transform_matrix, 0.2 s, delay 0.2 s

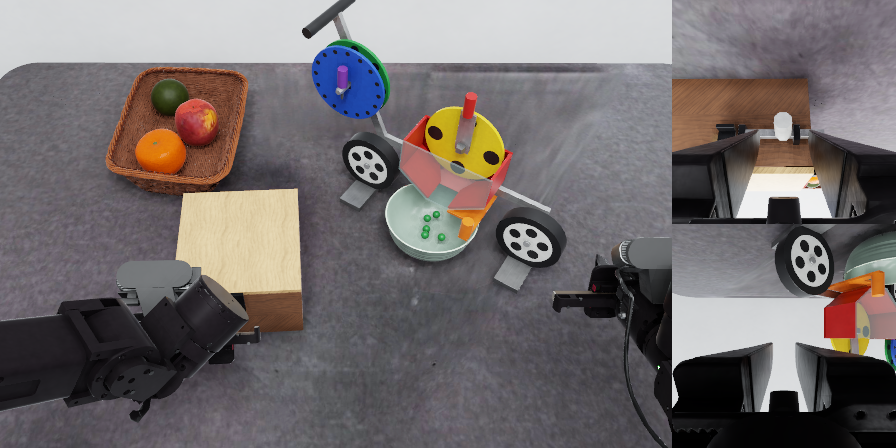R 275 -320 178, 91 0 -42, -1 100 -1, 18. L 236 166 87, 64 4 -76, -7 100 0, 39. Camera -138 0 753, 63 -1 -78, 0 -100 1
right matrix: -0.416 -0.006 0.909 0.275 -0.010 1.000 0.002 -0.320 -0.909 -0.009 -0.416 0.178; gripper: 0.018
left matrix: -0.763 -0.066 0.643 0.236 -0.049 0.998 0.044 0.166 -0.645 0.002 -0.765 0.087; gripper: 0.039

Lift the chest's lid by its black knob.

right matrix: -0.416 -0.006 0.909 0.276 -0.010 1.000 0.002 -0.320 -0.909 -0.009 -0.416 0.178; gripper: 0.019
left matrix: -0.733 0.224 0.643 0.232 0.245 0.968 -0.059 0.191 -0.635 0.115 -0.764 0.123; gripper: 0.044
